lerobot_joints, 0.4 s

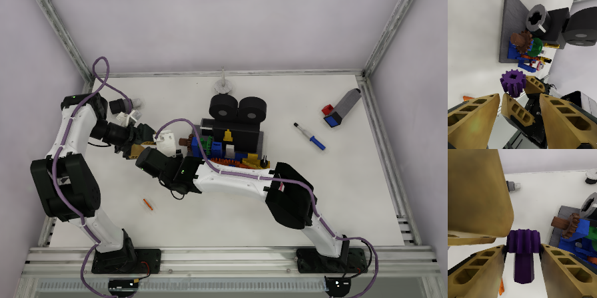R joints 69 125 105 -26 33 44, 282 198 150, 70 35 -62, 30 -93 -20, 46. L joints 10 99 82 -84 48 8, 294 231 184, -1 -75 -66, 12 -66 74, 59. Camera -159 -4 966, 49 2 -87, 0 -100 -2
{"right_j1.pos": 69.2, "right_j2.pos": 125.0, "right_j3.pos": 104.5, "right_j4.pos": -26.1, "right_j5.pos": 32.6, "right_j6.pos": 43.6, "right_grip.pos": 49, "left_j1.pos": 9.5, "left_j2.pos": 98.5, "left_j3.pos": 82.3, "left_j4.pos": -84.5, "left_j5.pos": 47.7, "left_j6.pos": 8.3, "left_grip.pos": 63}

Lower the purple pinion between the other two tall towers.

{"right_j1.pos": 69.2, "right_j2.pos": 124.8, "right_j3.pos": 104.7, "right_j4.pos": -25.9, "right_j5.pos": 32.8, "right_j6.pos": 43.6, "right_grip.pos": 0, "left_j1.pos": 13.1, "left_j2.pos": 100.7, "left_j3.pos": 88.2, "left_j4.pos": -91.2, "left_j5.pos": 46.1, "left_j6.pos": 12.8, "left_grip.pos": 63}
